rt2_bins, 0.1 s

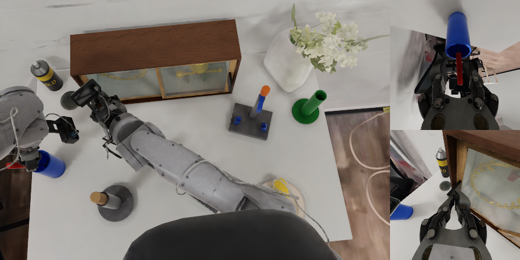R 550 255 140, 71 57 -41, 62 -78 0, 0. L 391 427 145, -14 38 -91, -94 -34 0, 45. Camera 188 12 975, 28 -3 -96, -9 -100 0

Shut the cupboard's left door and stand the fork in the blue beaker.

0 128 128 128 128 128 128 255 128 128 128 128 128 128 160
